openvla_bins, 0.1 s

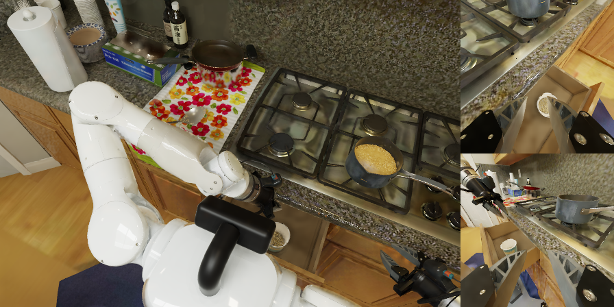R 423 258 792, -41 -44 80, 89 -37 26, 35. L 150 150 925, 59 31 75, 26 80 -54, 35. Camera 886, 0 -56 -83

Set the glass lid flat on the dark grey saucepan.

128 128 128 128 128 128 105 123 117 128 128 126 125 104
